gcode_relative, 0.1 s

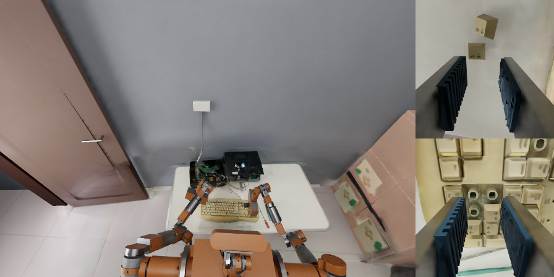R 452 -209 69, 1 -2 -100, 100 0 1, 24. L 483 218 46, -11 25 -96, -18 -96 -23, 25. Camera -105 76 1374, 70 3 -71, 5 -100 0

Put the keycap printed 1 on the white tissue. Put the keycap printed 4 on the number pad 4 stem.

T1 G91 G1 X-9.5 Y24.4 Z3.4 A0.2 B-0.3 C0.5 S24.7
T2 G91 G1 X-0.3 Y2.4 Z-3.5 A0.0 B0.0 C0.0 S23.6
